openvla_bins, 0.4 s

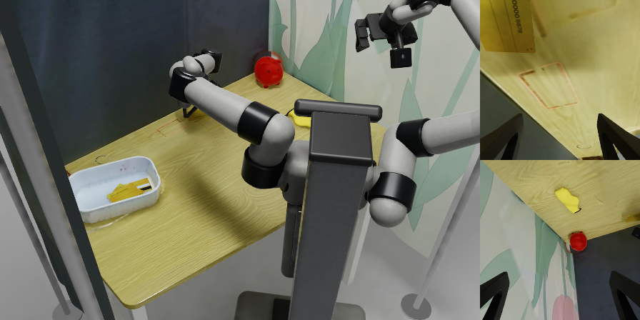R 332 -279 1189, -11 32 94, -98 13 -15, 89. L -185 -168 1608, -32 77 55, 36 64 -68, 65. Base. Camera 1031, 0 -74 -67

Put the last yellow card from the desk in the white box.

128 128 128 128 128 128 252 157 109 153 128 132 133 187 128 128 128
